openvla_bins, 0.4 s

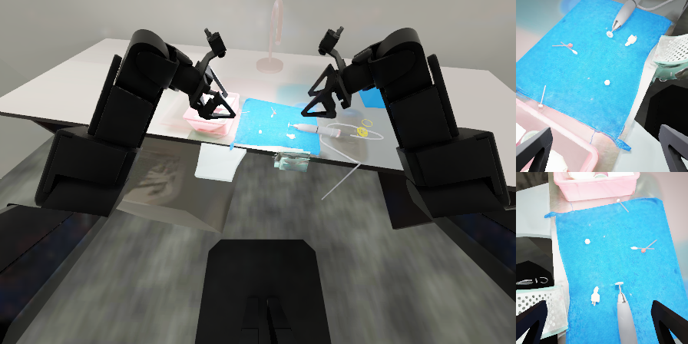R 138 -187 386, -65 13 75, 35 -82 45, 88. L -83 -183 388, 65 16 74, 32 82 -46, 88. Base. Camera 376, 0 -50 -86

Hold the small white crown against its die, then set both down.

122 146 157 118 141 131 139 156 135 153 122 125 151 131 128 128 128
